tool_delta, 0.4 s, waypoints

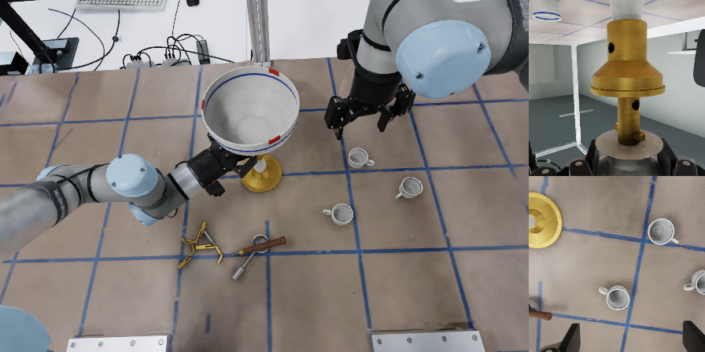R 167 521 336, 1 99 -12, 98 1 18, 88. L -56 599 390, 79 -1 61, -61 0 79, 54. Camera 814, -5 91 42, 100 5 0

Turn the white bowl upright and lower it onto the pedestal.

R500500500 L509499500499500500460
